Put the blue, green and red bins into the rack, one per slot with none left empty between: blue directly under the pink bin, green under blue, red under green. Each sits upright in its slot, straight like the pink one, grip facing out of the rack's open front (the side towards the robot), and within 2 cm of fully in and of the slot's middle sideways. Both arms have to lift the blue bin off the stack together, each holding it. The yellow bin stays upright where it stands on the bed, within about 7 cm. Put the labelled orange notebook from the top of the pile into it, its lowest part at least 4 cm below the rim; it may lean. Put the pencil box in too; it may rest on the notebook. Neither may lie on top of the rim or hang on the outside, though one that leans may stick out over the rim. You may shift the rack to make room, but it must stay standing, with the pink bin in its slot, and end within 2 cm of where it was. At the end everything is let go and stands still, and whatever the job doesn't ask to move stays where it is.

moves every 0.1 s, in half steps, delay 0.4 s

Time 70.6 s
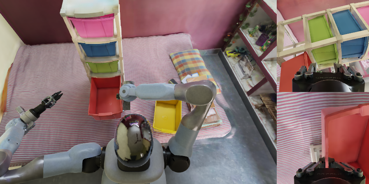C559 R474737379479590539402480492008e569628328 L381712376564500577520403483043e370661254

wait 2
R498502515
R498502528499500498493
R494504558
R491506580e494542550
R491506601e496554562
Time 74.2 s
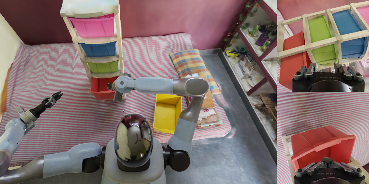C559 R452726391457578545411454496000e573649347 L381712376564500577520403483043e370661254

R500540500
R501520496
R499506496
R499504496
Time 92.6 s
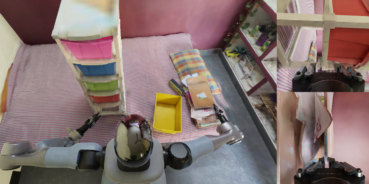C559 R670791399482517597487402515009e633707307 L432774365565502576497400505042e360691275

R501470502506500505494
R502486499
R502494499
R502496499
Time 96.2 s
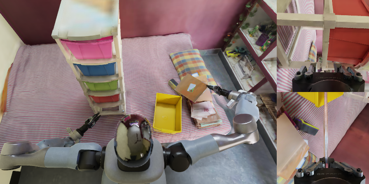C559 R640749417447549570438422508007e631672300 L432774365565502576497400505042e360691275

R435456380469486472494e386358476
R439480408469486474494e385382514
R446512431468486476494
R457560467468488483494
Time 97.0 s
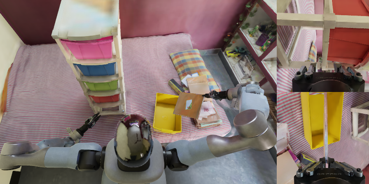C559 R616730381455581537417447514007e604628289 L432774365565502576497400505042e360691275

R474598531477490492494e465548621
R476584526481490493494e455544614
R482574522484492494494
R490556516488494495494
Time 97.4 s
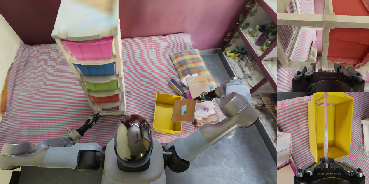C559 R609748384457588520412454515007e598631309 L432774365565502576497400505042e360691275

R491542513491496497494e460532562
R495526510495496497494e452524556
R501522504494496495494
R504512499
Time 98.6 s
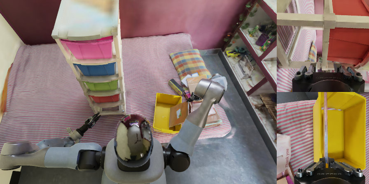C559 R603769390461592501409461515007e585644338 L432774365565502576497400505042e360691275

R518464505504498499507e467496514
R527480527512488490500
R525498547519478488500
R506534582525466484540
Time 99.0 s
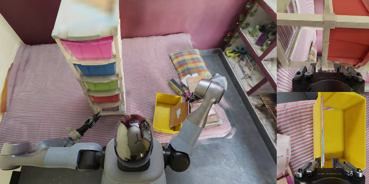C559 R603769390460592501409461515029e585644338 L432774365565502576497400505042e360691275

R496568606527462479540
R486584619527462479540
R487580623527464477522
R487578625526466475510
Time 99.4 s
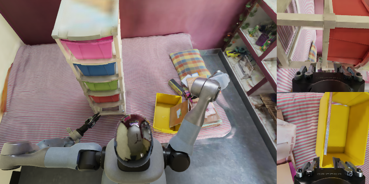C559 R608766397466594507406466501037e581645341 L432774365565502576497400505042e360691275

R486578625526466475500e496580541
R491580622525466478500e503588537
R492580619525468478500
R500566592521476481500
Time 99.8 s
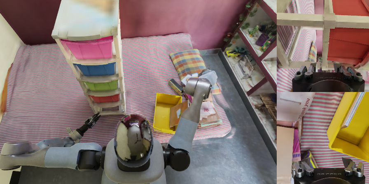C559 R606781421478596519406484470081e579657349 L432774365565502576497400505042e360691275

R496552570517482487500
R505526536508492491500
R499512511
hold
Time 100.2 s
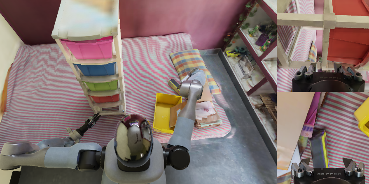C559 R605797445488594532414506449082e577673357 L432774365565502576497400505042e360691275

Re508498498
Re510498497
hold
hold
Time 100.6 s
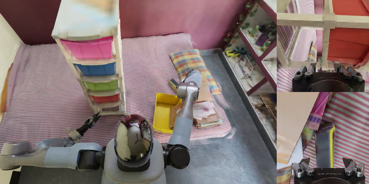C559 R605802451490593536417513445082e576681359 L432774365565502576497400505042e360691275

hold
hold
hold
hold
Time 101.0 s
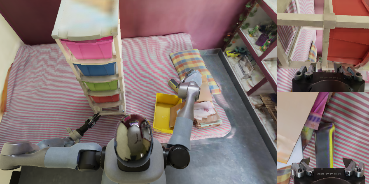C559 R604802452490593536418513445082e577681359 L432774365565502576497400505042e360691275

hold
R500512506
R497526511
R491546517
R490556522
R490558524
R492554523
R495540518
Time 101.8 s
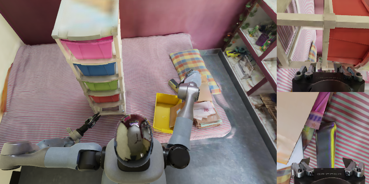C559 R605805453491593536418513445082e577685359 L432774365565502576497400505042e360691275

R496528514
R497514509502500499460
R497508505502500499460
R496504501501498502460
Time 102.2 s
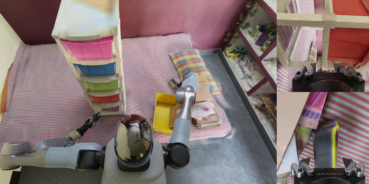C559 R603816457491593535418513445082e577698360 L432774365565502576497400505042e360691275

R496502499501498502460
R496502499500500500460
R498502499500500500460
R496502501500500500460
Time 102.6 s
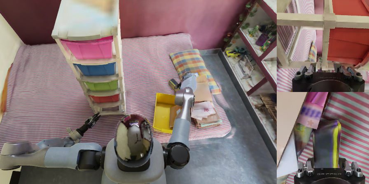C559 R603818459491593536418514445057e578703360 L432774365565502576497400505042e360691275

R496502501
hold
R496502501
R496502501
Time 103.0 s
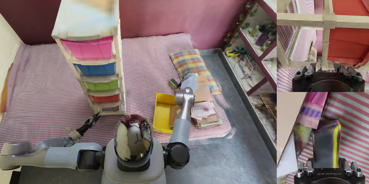C559 R603818459491593536418513445056e578703360 L432774365565502576497400505042e360691275

R498502499
R498502499
R498502499
R496502499
R496502499
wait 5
R494490500
R492478500
R490464503
R493452506
R493456506
R495464504
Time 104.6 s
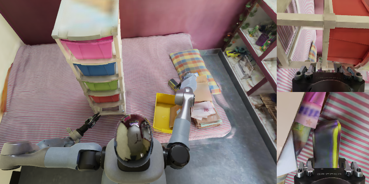C559 R602818458490593536418513445056e577701360 L432774365565502576497400505042e360691275

R501480502
R503490503
R505496503
R505496503
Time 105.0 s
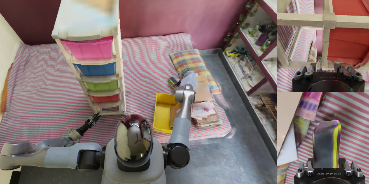C559 R599810458490593536418513445056e576694360 L432774365565502576497400505042e360691275

R505496503
R505496503
R505496503
R503496503
R503496503
R502496501
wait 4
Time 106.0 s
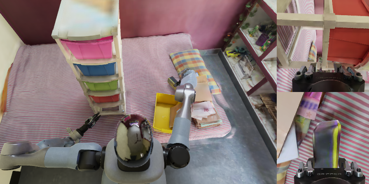C559 R599809459491593536418513445055e575692361 L432774365565502576497400505042e360691275

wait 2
R493476498
R486450496498504501490
R470412482499512502490
R461394466499518504490
R455394434497526505490
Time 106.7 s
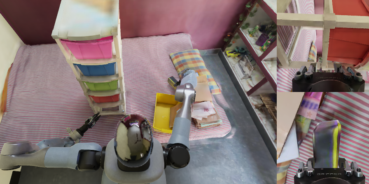C559 R599808458491593536418513445055e575689360 L432774365565502576497400505042e360691275

R453404412495530506490e503348434
R445430387493530506490e518360421
R439446381497532509490
R434474365497530509490
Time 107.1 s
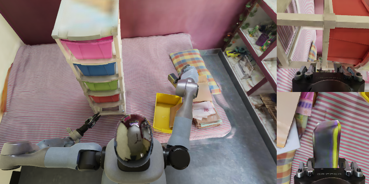C559 R595790454493593537412513454055e572670357 L432774365565502576497400505042e360691275

R439488360495530506490e524418420
R437502354495528506490e537436422
R432506358496528507490
R436510356495526506490
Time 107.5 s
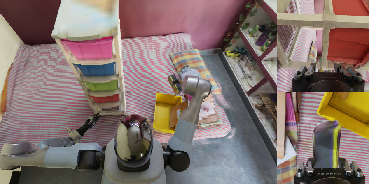C559 R586776435499593538404509475055e573644343 L432774365565502576497400505042e360691275

R440508357497526503490e522466441
R448524376497522503490e535486462
R449540394497518505490
R471570431497510503490
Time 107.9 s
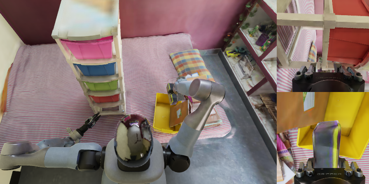C559 R576775409505593536400506497055e576631329 L432774365565502576497400505042e360691275

R483594459496504501490
R494610479e523582583
R495614489e527594582
R496606495
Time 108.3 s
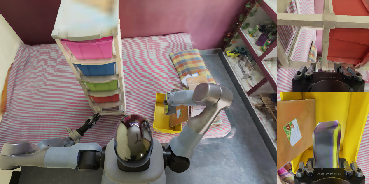C559 R568780388509593536401504513055e580629324 L432774365565502576497400505042e360691275

R497596497
R498572499
R497556497
R496536501
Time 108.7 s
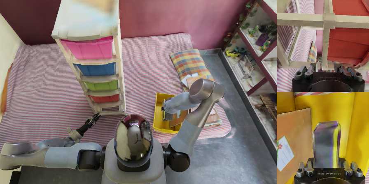C559 R567800384509593535401504514055e582643338 L432774365565502576497400505042e360691275

R496526499
R496512501
R496506499e508508500
R496502501e508504500
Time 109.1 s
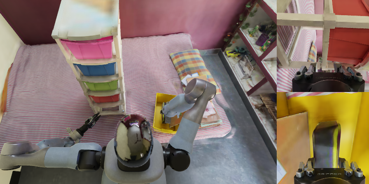C559 R567813384509594534401504515055e582654347 L432774365565502576497400505042e360691275

R498502499
R498502499
R498502499
R498502499
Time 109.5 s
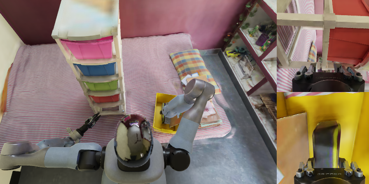C559 R567815384509593534401504514055e582657348 L432774365565502576497400505042e360691275

R498502499
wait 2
R498500499500500500519
R498498499500500500519
R499488498500500500516
R501480498500500500506
R502456499
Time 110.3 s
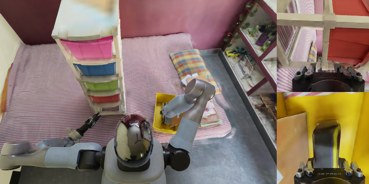C559 R566816384509594534401504514056e583657348 L432774365565502576497400505042e360691275

R501438498
R501414502
R502402499
R502396501e526428419
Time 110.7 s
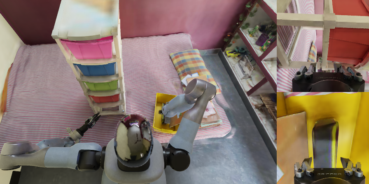C559 R566813384509594534401504514072e583654346 L432774365565502576497400505042e360691275

R502398499e528436414
R498420501
R498438501
R499470498
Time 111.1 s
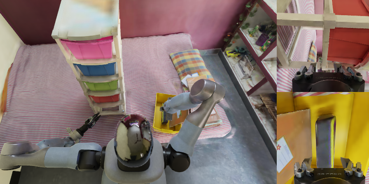C559 R566796384509594534401504514073e584641335 L432774365565502576497400505042e360691275

R502488499
R501500496
hold
hold
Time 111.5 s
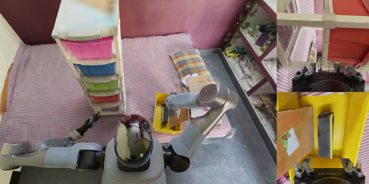C559 R566781384509593534401504514073e588632323 L432774365565502576497400505042e360691275

hold
hold
hold
hold
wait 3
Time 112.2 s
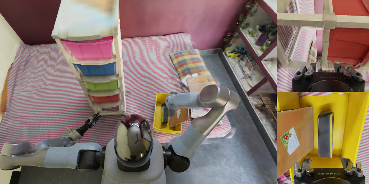C559 R566781384509594534401504514073e588631322 L432774365565502576497400505042e360691275

hold
hold
hold
hold
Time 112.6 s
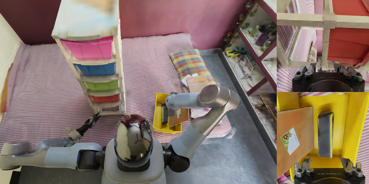C559 R566781384509594534401504514073e588631322 L432774365565502576497400505042e360691275

hold
hold
hold
hold
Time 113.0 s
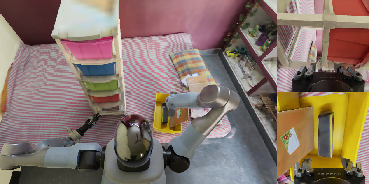C559 R566781384509594534401504514073e588631322 L432774365565502576497400505042e360691275

done
